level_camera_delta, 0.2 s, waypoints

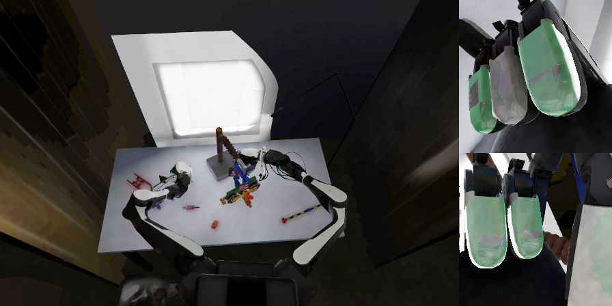R 42 1128 655, -85 18 -50, 49 -11 -87, 12, tips 45 95 71, 49 57 76, 24 79 11, 36 79 -5, 51 78 -21. L -280 1267 680, -19 98 2, 8 0 100, 15, tips 22 -96 66, 22 -52 69, 16 -78 7, 32 -76 -5, 50 -74 -17. Camera 1306, 0 83 56, 100 0 0

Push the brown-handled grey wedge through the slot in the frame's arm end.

R500500500500500500488t500500500i500500500 L500500500500500500485t500499500i500500500
